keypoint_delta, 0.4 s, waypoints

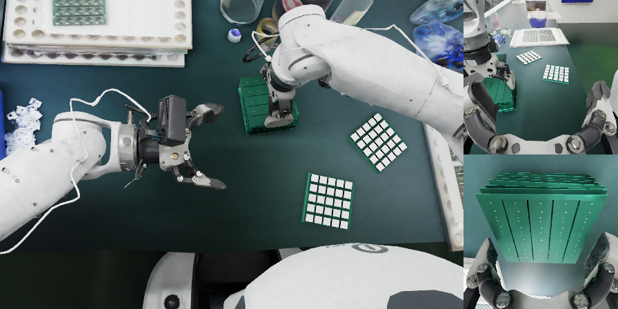R 193 794 313, 0 100 0, 20 0 -98, 119. L 78 642 162, 100 0 3, 3 0 -100, 120. Camera 859, 13 97 23, 99 -13 0

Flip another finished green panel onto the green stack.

R545464489526501508475500493 L499500500501500495501500504
